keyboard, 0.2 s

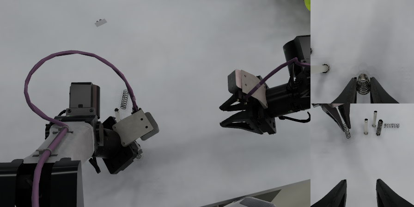R 147 679 392, -82 57 4, 7 3 100, 33. L -44 761 356, 51 82 27, 49 -1 -87, 14. Camera 815, 0 85 53, 100 0 0

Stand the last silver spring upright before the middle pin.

L> x14
